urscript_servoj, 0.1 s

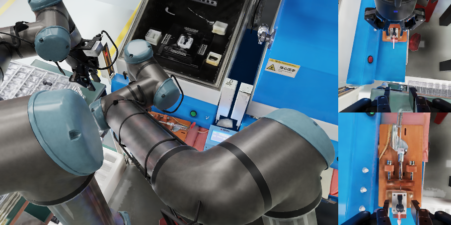R joints -36 -126 -84 -60 90 -40, 516 230 53, 0 0 -100, -100 -7 0, 39. L joints -53 -97 -105 -75 80 -57, 495 396 171, 0 -21 -98, -100 -7 1, 34. Camera 15 -50 937, 51 20 -84, 36 -93 0
servoj([-0.6290, -2.2005, -1.4639, -1.0440, 1.5672, -0.6997]) # right
rq_move(142) # right
servoj([-0.9305, -1.7013, -1.8289, -1.3077, 1.3998, -0.9919]) # left
rq_move(157) # left

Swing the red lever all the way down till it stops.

servoj([-0.6303, -2.1749, -1.4526, -1.0809, 1.5658, -0.7241]) # right
rq_move(119) # right
